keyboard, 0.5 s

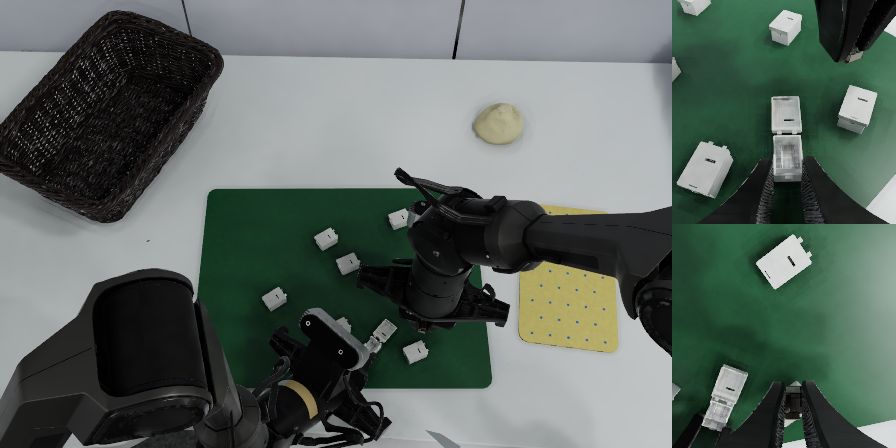R 97 813 345, -1 100 3, 96 2 -28, 10. L 24 848 312, 53 58 61, 74 3 -67, 15. Camera 866, -1 86 50, 100 1 0

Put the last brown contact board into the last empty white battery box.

R> a31 s3 e19 x4 L> x3
